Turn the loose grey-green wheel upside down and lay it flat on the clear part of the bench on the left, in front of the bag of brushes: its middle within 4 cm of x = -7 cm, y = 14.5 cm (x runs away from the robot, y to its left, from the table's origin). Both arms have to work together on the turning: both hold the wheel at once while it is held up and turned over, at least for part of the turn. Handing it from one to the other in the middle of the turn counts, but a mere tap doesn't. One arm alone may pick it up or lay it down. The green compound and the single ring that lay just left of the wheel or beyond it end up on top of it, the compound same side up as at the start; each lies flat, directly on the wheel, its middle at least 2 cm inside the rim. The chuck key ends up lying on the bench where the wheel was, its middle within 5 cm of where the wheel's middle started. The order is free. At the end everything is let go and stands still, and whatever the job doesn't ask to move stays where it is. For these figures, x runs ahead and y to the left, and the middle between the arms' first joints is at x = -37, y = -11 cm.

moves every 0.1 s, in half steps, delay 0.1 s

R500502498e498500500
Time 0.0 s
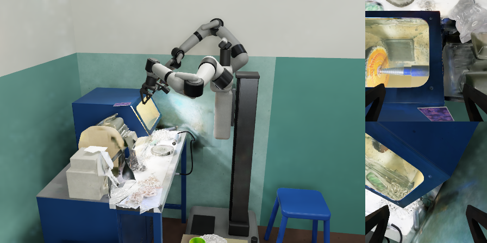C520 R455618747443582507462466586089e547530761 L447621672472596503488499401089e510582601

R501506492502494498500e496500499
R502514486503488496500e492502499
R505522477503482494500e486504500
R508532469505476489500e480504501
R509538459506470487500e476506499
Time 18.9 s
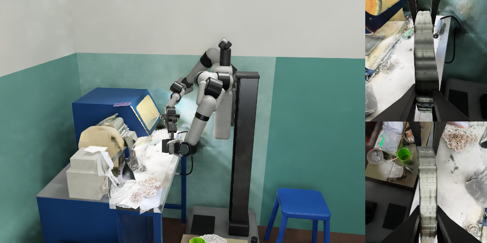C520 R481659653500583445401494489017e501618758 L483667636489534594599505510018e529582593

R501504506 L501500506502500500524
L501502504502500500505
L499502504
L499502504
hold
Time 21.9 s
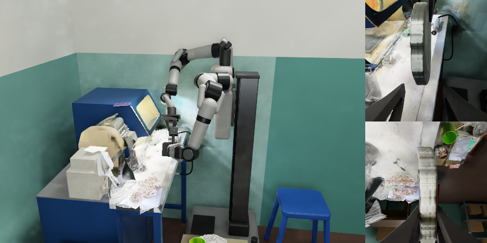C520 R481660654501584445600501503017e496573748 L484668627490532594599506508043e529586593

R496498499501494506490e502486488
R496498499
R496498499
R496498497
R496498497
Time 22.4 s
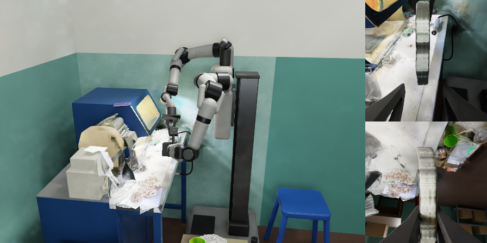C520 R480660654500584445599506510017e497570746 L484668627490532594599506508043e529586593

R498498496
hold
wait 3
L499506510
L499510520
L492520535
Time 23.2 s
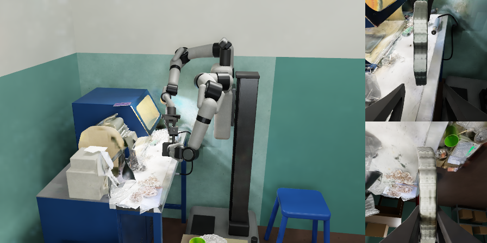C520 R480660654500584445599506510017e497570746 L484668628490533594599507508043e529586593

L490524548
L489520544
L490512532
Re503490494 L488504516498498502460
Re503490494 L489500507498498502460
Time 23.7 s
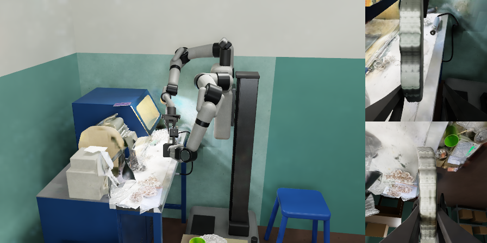C520 R480660654500584445599506510017e497570746 L484673636490532594600506508036e529589593

L494500503500500500470
R494500503 L501500504500502500484
R497502504 L501500504500502500484
R496502502 L501500504500502500484
R496500501500500502529
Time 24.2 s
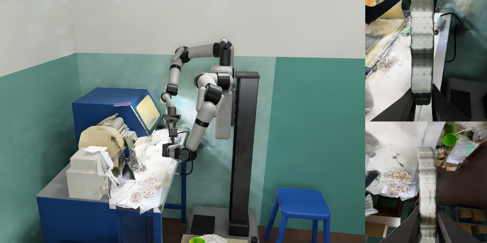C520 R481660654501584445599506510017e497569745 L483673636489532594599506510017e529589593

R496500501500500502529
R498500500500500500525
R506500499500498498506 L496498497
R504502501 L496498497
R504502501
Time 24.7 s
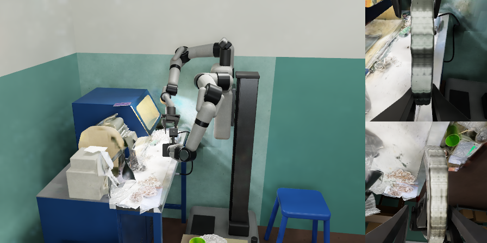C520 R480660654499584445599507509044e497569745 L483673637491532594600506508016e529589593

R504502501
R503496506
R503488510
R502472516500502500500
R501462524
R498460533502512498540 L498500500
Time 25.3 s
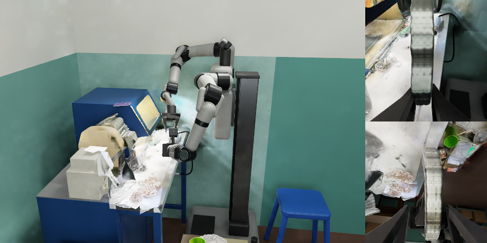C520 R480658656500584446599507510044e498566747 L483673637490532594599506508016e529589593

R496460535503522496540 L500502500502498498490
R495476537505536495532 L500504502505494493490
R492486535507546495513 L504508503510492487490
R496496535509550493505 L509514505517488478490
R496496533509550493500 L517520508522484469490
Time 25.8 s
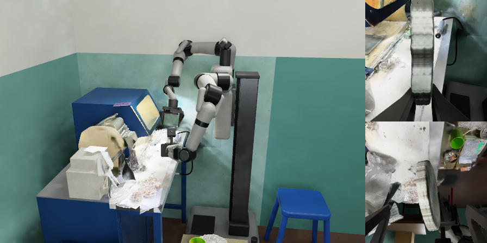C520 R480653667488587453597501477088e503560755 L481672637487527595599499514016e529590593

R496498535509550491500 L519524510524482465490
R496496535509552491500 L517522510524482465490
R494496535509552493500 L514520512526480464490
R496496533509550493500 L516522512528480464490
R496498533509552493500 L517522510528480464490
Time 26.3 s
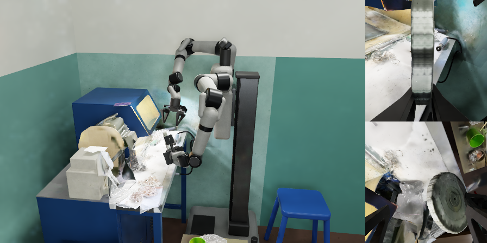C520 R479654675478592468579497439088e506558759 L483677637477514596591469526016e530594593

R498500534509552491500 L518520512526482464490
R501502536509550491500 L518520512526482464490
R501506540509552491500e511488507 L513520510528480466490
R503512536507552495500 L515520510528480464490
R500516532508552497500 L518520512528482464490
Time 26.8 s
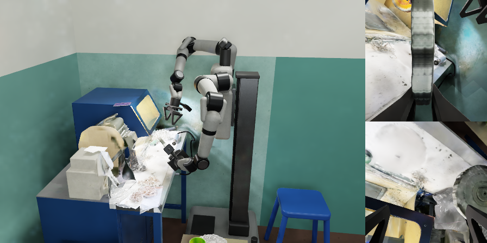C520 R478654684474595486542498409088e507557761 L484681638462502593572438531016e531598593

R502530530506552499500 L516520512526482464490
R503540526504552501500 L515520510526480464490
R511548523504552503500 L516520512528480464490
R512548515502550504500 L515520510528480466490
R512550513501548504500 L515518510526482466490
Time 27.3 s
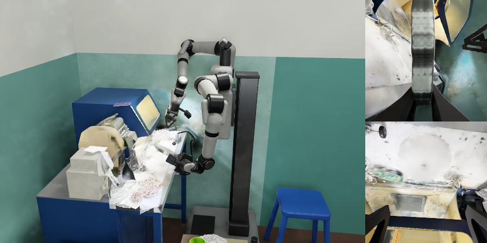C520 R475662692467594504493502400088e505562761 L486685639446496584544414525016e533600593

R510552515501550504500 L515520510526482464490
R510550515502552504500 L515520510526480464490
R506550515502552504500 L515522510526480464490
R506552515503550506500 L515520510524482469490
R508552515503550506500 L513520508521484473490
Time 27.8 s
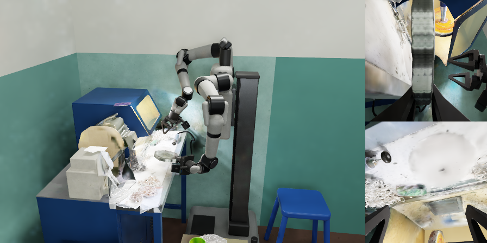C520 R475674697467592521449501414088e499576756 L487689640432496573514401508016e533601593

R509546511502546502500 L511514507514490480490
R507540507500540502500 L511512507508494485490
R507528505500528502500 L509508505505496491490
R508520503500518500500 L508506503
R508510499500508498500 L509506505
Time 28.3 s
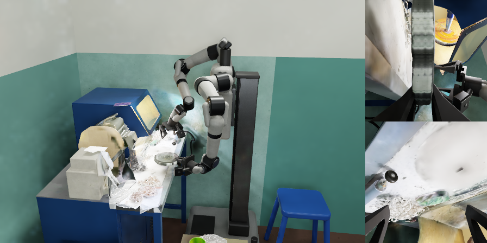C520 R476684701472590532422498437088e495589750 L488691641426498568503400500016e534602593

R506504497 L509506505
R504500498 L509506505
R504500498 L506504503
R504500498 L502502502
R504500498
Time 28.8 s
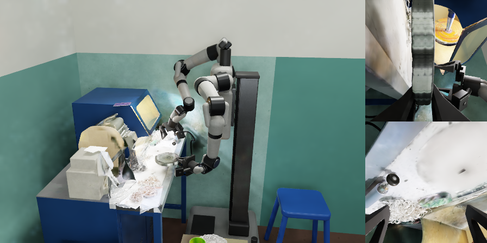C520 R476684701473590533421499438088e495590749 L489691641426499568501400500016e534602593

hold
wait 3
R495510509504504503500 L500508500
R488518518509510505500 L500516500
R480532535515518508500 L498532500
R476540545520524512500 L496544497
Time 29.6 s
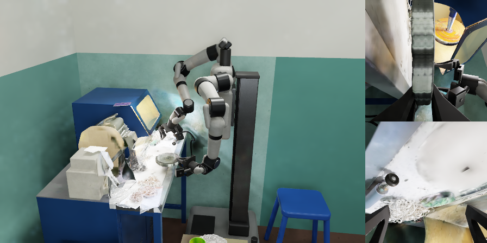C520 R474686703473588538418499443088e495592747 L489694642426499567500400498016e534605594

R472544548520524512500 L494538499
R469540542517520510500 L499530504
R472526532511512507500 L498520502
R477514523504506501500 L498514498
R485504512 L498506498498502502522
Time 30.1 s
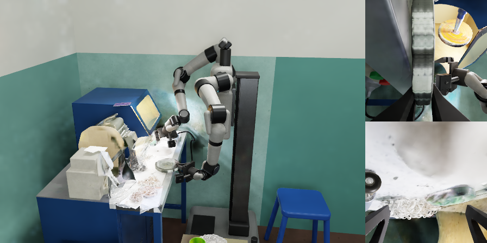C520 R467695713474580554410499457088e495599741 L489701642426499567500400498016e536612595

R493502505 L498502498498502502522
R496500502 L498500498498502500519
R496500502
R496500502
R496500502
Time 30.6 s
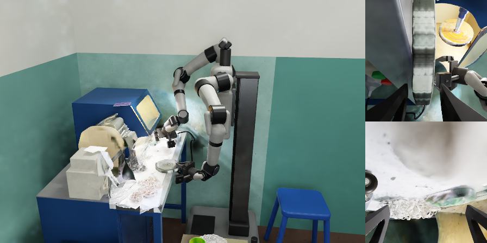C520 R466695714474580554410500457088e495599741 L489702643426499567500400498036e536613595

R496500501
hold
hold
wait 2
R493502511500504502500 L512500500
R489504522499508504500 L522500501
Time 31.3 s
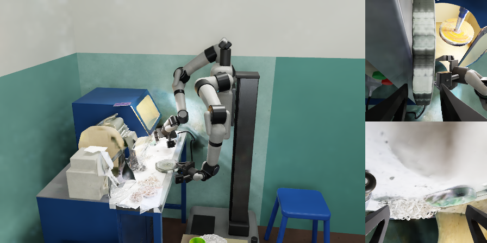C520 R466696714474580554409500458088e495600742 L489702642426499567500400499036e536612595

R479506539497514510500 L537492503
R472510548498518512500 L547486504
R467514543495518521500 L531474504
R464514531491514527500 L506464501
R478514517494510519500 L482472502
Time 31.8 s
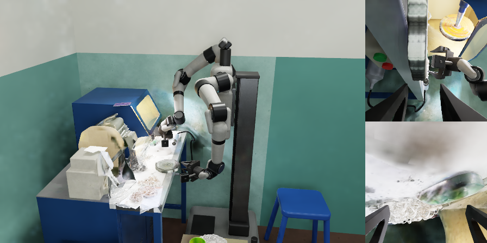C520 R459698722471579554406487469088e496604746 L496700642427501568498400500036e536610595

R487510512497508510500 L468484502
R494508501500512498500 L464494505
R499508494502518488500 L463494507
R503510490505520479500 L474492503501500504500
R505510473503520475500 L486490498497500504500
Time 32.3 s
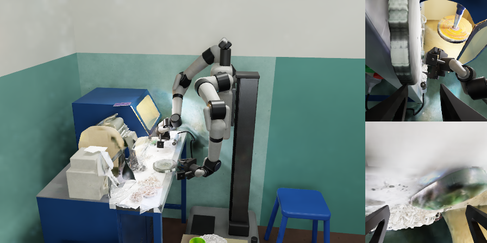C520 R456701726477578558403486481088e497608746 L490697642427501568500400501036e535606594

R511510476501514480500 L511476472483508508500
R516510480500508486500 L528462448469516512500
R528510480499502490500 L539452424458522517500
R530506484 L540446422456524520500
R530502486500500498460 L522446439457528526500
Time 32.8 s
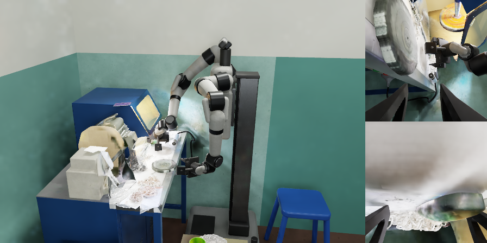C520 R458703722492580560401498490088e496608738 L495690632435511575510403523036e533595593

R532502486502498498460 L504450455459530529500
R521502487500498498460 L486456472460530535500
R513502488500500498460 L475460477458530538500
R507502491500500498462 L471460481458530538500
R507502489500500498463 L467458482458530538500
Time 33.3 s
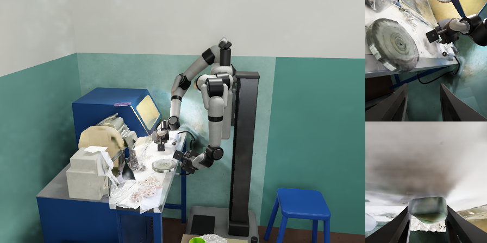C520 R462703720492580560401499489038e496609738 L495680622453528584547428550036e531580594

R505502491500500498463 L467458480459532540500
R505502493500500498463 L469460480461532539500
R507502495 L471462479461532539500
R507504495 L471462477458530538500
R507504495 L471460476458530538500
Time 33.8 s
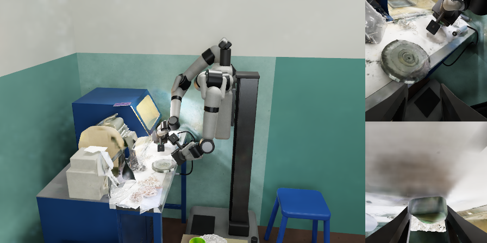C520 R462703719492580560401498489038e496609737 L489671618466545583580468550036e530571596

R505502495 L471458476458532538500
R506502497e499494490 L476468483470524530500
R506502499 L482474488478516521500
R504502499 L494488497491508511500
L496490501499504504500
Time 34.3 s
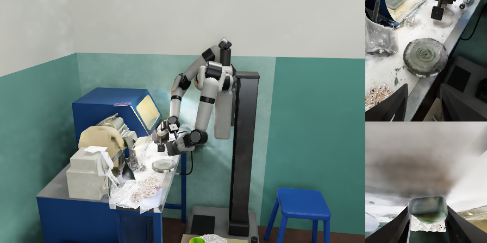C520 R462703719493580560401499490037e496608736 L484666613470557576592497539036e529565598

L497496504e490500503
L497496504
hold
L507502505
L501498504
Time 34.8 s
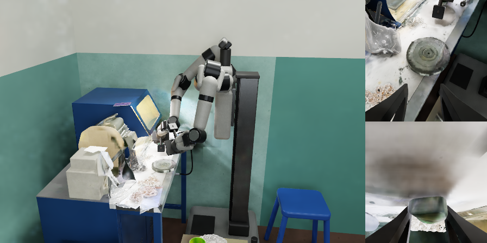C520 R462703719493580560401499490037e496608736 L483665612470558575593499538036e528564598

L499498504
hold
hold
hold
hold
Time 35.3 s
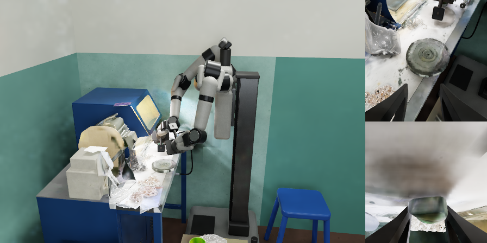C520 R462703718493580560401499490037e496608736 L483664613469558576592499538036e528564598

hold
R502500502 L498500500496504502500
R502498500 L496500501492508503500
R510492497502494500490 L492500501485518508500
R519486492502490500490 L490500497477524509500
R526480470500478500490 L485498496469530512500
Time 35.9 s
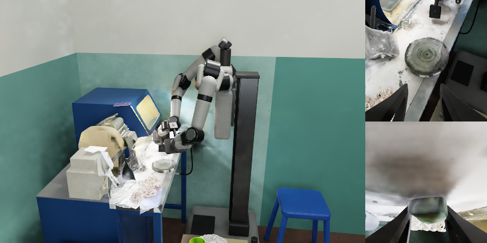C520 R465703718492579560401501485037e496607735 L483665614476562574596506527037e528563599

R527474456498468502490 L483496494466534514500
R515468442499460504490 L477494495466538516500
R502462433499456506490 L479498493464538515500
R493460426499452506490 L477496495464536515500
R497460426499450506490 L477494495464536517500
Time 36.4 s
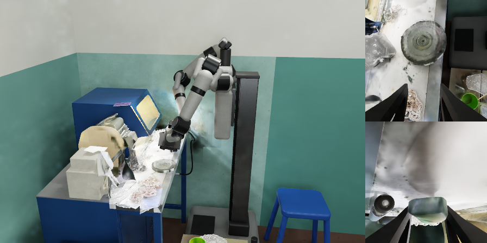C520 R472698705475580554411503454037e495601732 L480665614491580559598519490037e528558601

R499462426499450506490 L477494495466538518500
R499462428499452506490 L477494493466538516500
R496468424499452504490 L475494493464538517500
R496474424499452504490 L473492495464538519500
R496484422499452504490 L475492495466538518500
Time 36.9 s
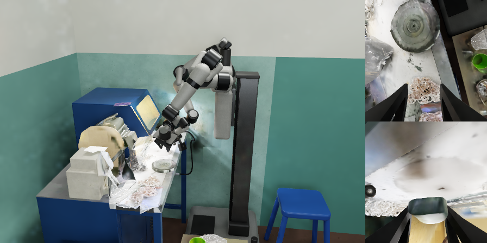C520 R473692689456580540434502425037e495594726 L476665613496592538586523454037e528554602

R496490422499452504490 L475492495466538516500
R496492418497452504490 L473492493464538517500
R496490418497452504490 L475492495464538517500e512490502
R492492420497452504490 L477494493464538517500e514492500
R492492420497452504490 L473492497468538518500
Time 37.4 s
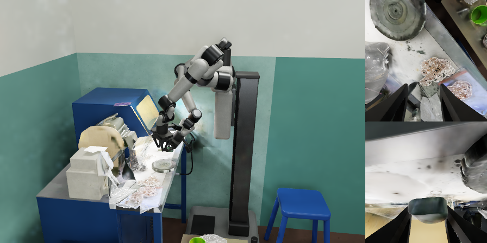C520 R475691669444581518472502404037e496590720 L471664613492599511562514422037e529550604

R492492422499454504490e501500494 L478494499472534514500
R494492420499454504490e500504498 L477492497473528513500
R494502418496462501490 L483494492479520511500
R491510410494464501490 L489496495487514506500
R493518412494474501490 L489494491493506505500e511506493
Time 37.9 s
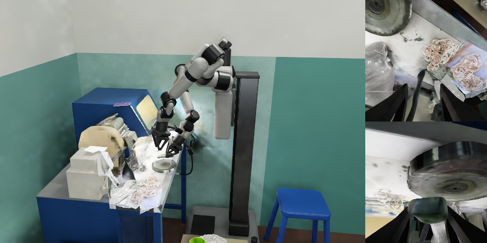C520 R474692651441580496511502401037e497592717 L468664613483598495540502408037e530549605

R498526422496482501490e510558485 L493496493495502505500e513508490
R496522454496490501490e505556505 L492496499
R499518480 L492494497
R494510497 L494496497
R488504500 L494496497
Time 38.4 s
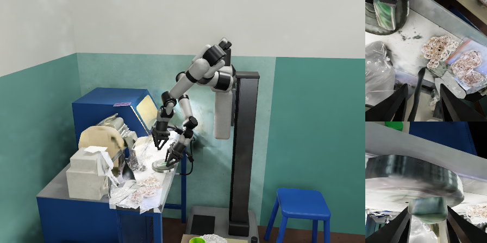C520 R475698638442580486524501403037e499601714 L467664613482598493538500407037e531549604

R494502499498502500514e498518516 L496498497
R492498497498500500513e498516514 L496498497e507508493
R494500501498504498512 Le507508493
R494496499
R496496497
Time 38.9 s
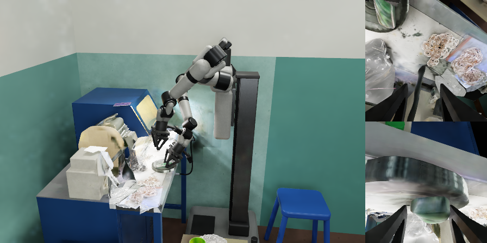C520 R474699639441580487523501403048e499604716 L466663613481598492538500407037e532550603

R496496499
R498498498
R496498499
R498498496
hold
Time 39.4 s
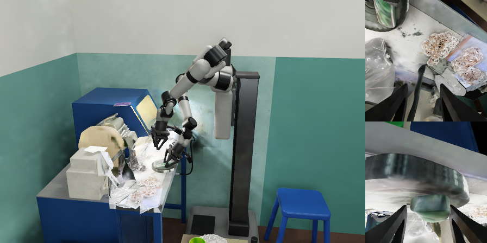C520 R474698638441580486523501403048e498604716 L466663613481598492538500407037e532550603

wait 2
R500490500 L502502500500500500508
R500482500 L502502500500500500508
R499458510500498498500 L500500502502500500505
R501444524e480466545
R493428553506496499500e476444566
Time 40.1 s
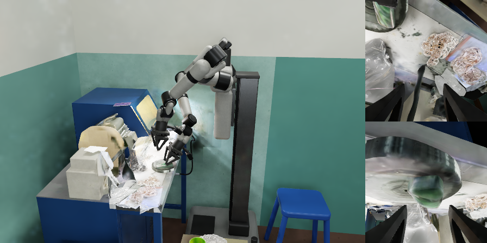C520 R474692638442580485523498403048e497599719 L466663613481598492538500407044e532550603

R490428582510496497500 Le509510491
R486424599512496496500 L501504504e509514489
R483416601512496496500 L501508506498502500500
R489416600512494496500 L503516510498508502500
R488416598508494497500 L507524511498510502500
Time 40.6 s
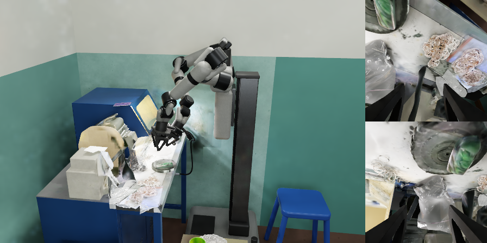C520 R474672656447583487528503404048e495580737 L466664613481598492536500407044e533552602

R487412588508494497500 L511534521501512504500
R484406579509496495500 L514542528502514504500
R480392551508496497500 L514542532502514502500e498536482
R478386535508494497500 L512542535500514502500e500540482
R479384525507492495500 L501538552501518504500
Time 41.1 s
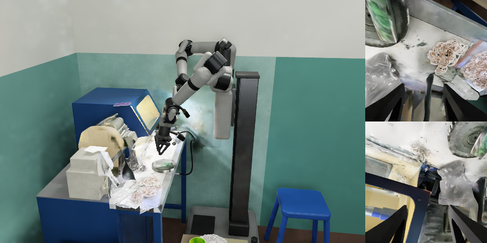C520 R471648672451587489533507406048e504559754 L469673618478597494526499403044e532558599

R476382521507494495500 L488534564501522506500
R476384521507496495500e548438510 L494542594502528502500
R473382522508496497500e545444502 L494548608502530500500
R471380522508494497500 L491546618502532500500
R472380518508494497500 L493548620502532500500
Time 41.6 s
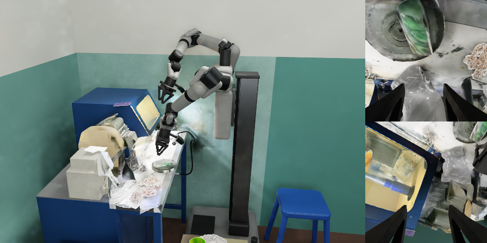C520 R467618675458590491541510409048e514544758 L466681636473596498504499400044e528574595

R474390519508496497500 L492546624504532499500
R478396517508496497500 L490546626504532499500
R484424514506498497500 L488540610504528499500e464612533
R487450510506498499500 L487534601502524500500e459582542
R499484504 L481512571501520504500
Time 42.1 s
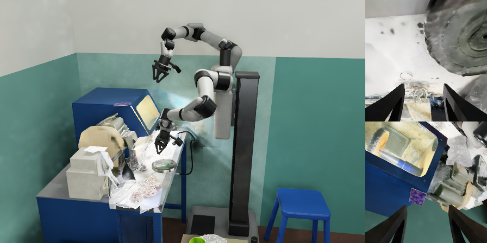C520 R461593679461592493543512411048e519537755 L466693664476597506477501403044e522605597

L470496552503512508500
L497504521500506500500
L497504504
hold
hold
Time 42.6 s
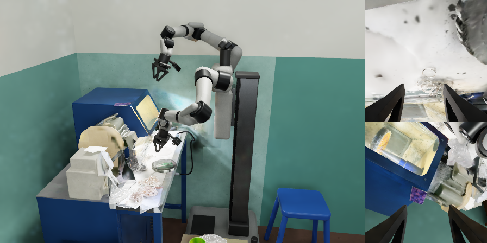C520 R461591679461592494544513411048e519537754 L462694672474596509470501405044e518611601

hold
hold
hold
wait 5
L494506503500500502500
L486514504501500504500
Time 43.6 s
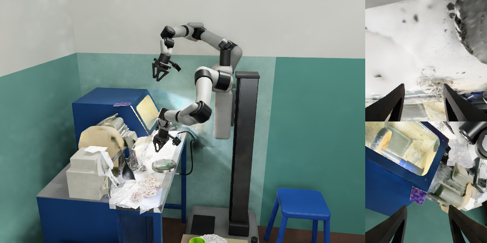C520 R461591679461592494544514411048e519537754 L462694672473596509470500405044e518612601

L476526505503500506500
L471532508505500507500
L481534510506500503500
L489528511
L493520509
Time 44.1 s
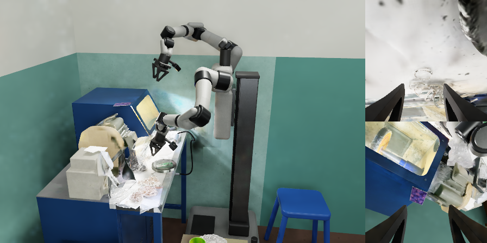C520 R461591679461592495544514411048e519537754 L455701672468594509470499405044e517618604

L497516506
L499512506
L499512506
L499512506
L501512504
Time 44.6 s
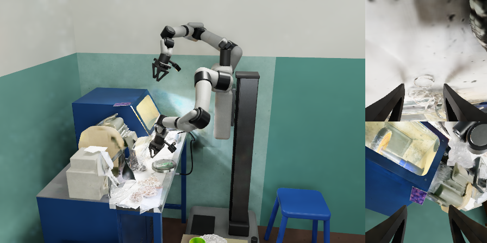C520 R461591679461592495544514411048e519537754 L454704673468594509470499405044e517621606

L501508504
L502506504
L502506504502500500495
L502506504502500500495
L502506502502498500494
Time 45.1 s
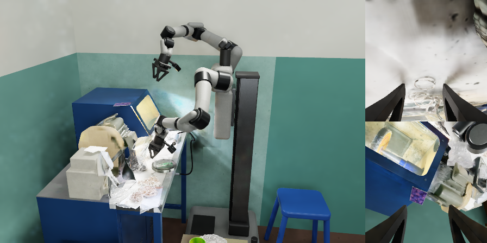C520 R461591679461592495544514411048e519537754 L454704674468594510469499405041e517621606

L502504498502498500494
L504506498500500498494
L504506499500500498494
L500500498500498500494
L499500496500498500494
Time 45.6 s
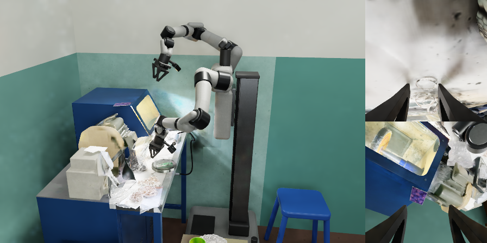C520 R461591679461592495544514411048e519537754 L454704674468594510469500405029e517622606

L502500498500500498494
L502500500502500500494
L500500498500498500494
L502500500500498500494
L502500500502500500495
